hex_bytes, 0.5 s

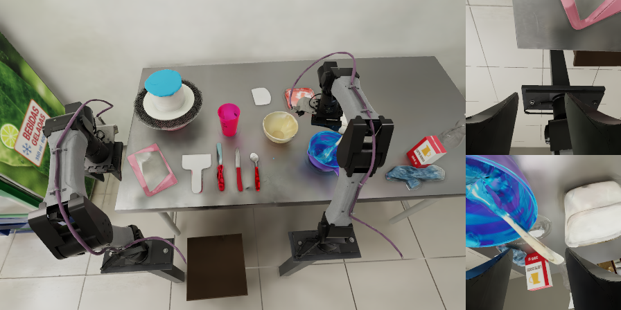R 382 742 589, 22 97 11, 22 -16 96, 57. L -380 710 349, -1 99 13, 100 0 7, 50. Camera 890, 0 86 52, 100 0 0

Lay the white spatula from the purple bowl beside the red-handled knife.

67682989B8ED7F66395548008008008008008006D0
